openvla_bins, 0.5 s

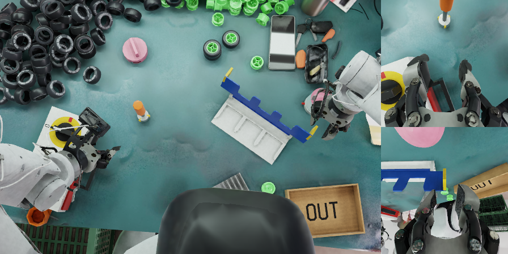R 325 -1 1188, -16 39 91, 81 57 -10, 34. L -211 39 1201, 45 -33 83, 77 61 -18, 47. Camera 1299, 0 -17 -99

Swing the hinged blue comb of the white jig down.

124 131 147 130 130 128 72 108 159 131 82 89 101 91
